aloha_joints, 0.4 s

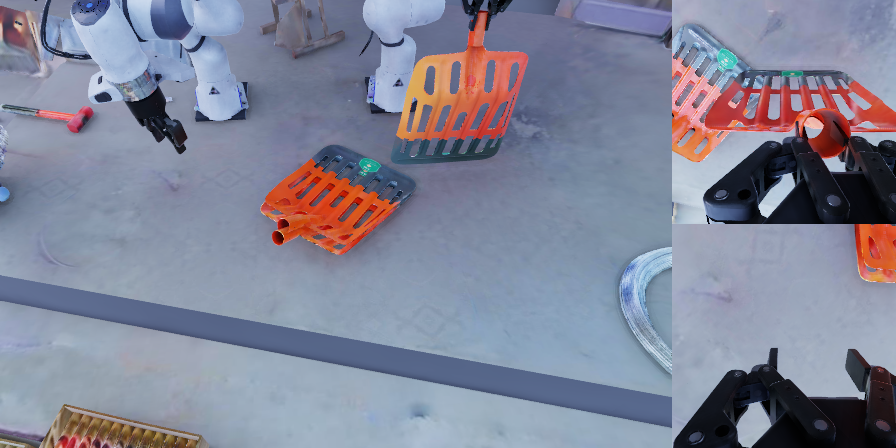R joints -7 0 2 -113 5 106 32, 524 -326 304, -12 10 -99, 63 77 0, 66. L joints 13 -32 2 -120 0 89 12, 362 401 477, 0 -1 -100, -2 100 -1, 29. Camera 1358 -15 1011, -63 5 -78, 8 100 0
[0.226, -0.556, 0.027, -2.103, 0.007, 1.556, 0.206, 0.32, -0.122, 0.007, 0.043, -1.971, 0.090, 1.857, 0.557, 0.74]

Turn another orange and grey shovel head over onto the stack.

[0.235, -0.545, 0.022, -2.097, 0.013, 1.556, 0.200, 0.00, -0.122, 0.009, 0.043, -1.968, 0.090, 1.857, 0.557, 0.75]
